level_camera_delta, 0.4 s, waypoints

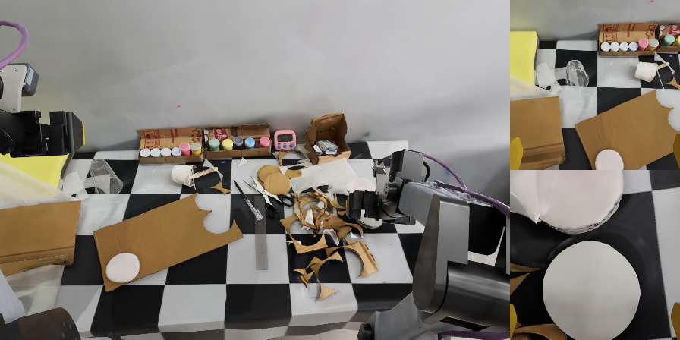R 299 675 456, 5 88 48, 99 0 -10, 92. L -342 362 387, -3 72 69, 100 -1 6, 93. Camera 723, 0 75 66, 100 0 0

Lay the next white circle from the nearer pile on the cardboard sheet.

R499521512499500500501 L500500500500500500500
